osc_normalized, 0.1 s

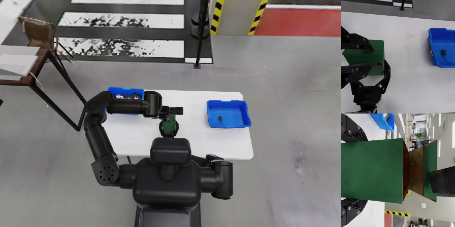R 498 21 105, 100 1 -10, 2 -100 1, 93. L 453 10 247, 34 -25 -91, -94 -1 -35, 28. Camera -150 -28 1323, 50 3 -86, 5 -100 -1

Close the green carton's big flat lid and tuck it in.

[0.000, 0.000, 0.000, 0.000, 0.000, 0.000, 0.00, 0.022, 0.002, -0.023, -0.003, 0.003, -0.002, 0.40]
